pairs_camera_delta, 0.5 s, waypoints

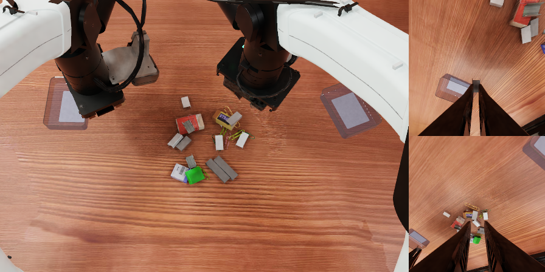R 70 -61 685, -5 33 94, 80 58 -16, 25. L -164 -53 708, 1 35 94, 44 84 -31, 12. Camera 701, 1 -38 -92

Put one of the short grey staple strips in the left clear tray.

R: position x=-12 y=+21 z=+30 rotation rx=-2.7 ry=+4.5 rz=+9.8 grip=-1 | L: position x=-55 y=-8 z=-4 rotation rx=+2.7 ry=+7.8 rz=+21.4 grip=-7
